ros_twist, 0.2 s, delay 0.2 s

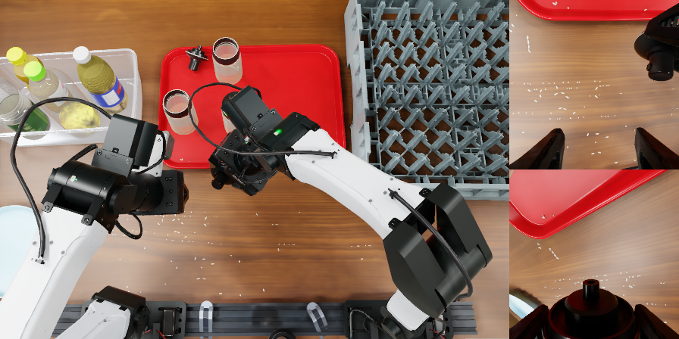R 266 72 112, 2 51 -86, -54 -72 -43, 55. L 208 160 172, 22 -22 -95, -2 -97 22, 48. Camera 18 5 889, 31 1 -95, -1 -100 -2

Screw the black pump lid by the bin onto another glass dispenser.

right_twist: {linear: {x: 0.019, y: -0.070, z: -0.033}, angular: {x: 0.20, y: 0.59, z: -0.57}}
right_gripper: {position: 0.014}
left_twist: {linear: {x: 0.025, y: -0.098, z: -0.007}, angular: {x: -0.22, y: -0.12, z: -0.01}}
left_gripper: {position: 0.048}
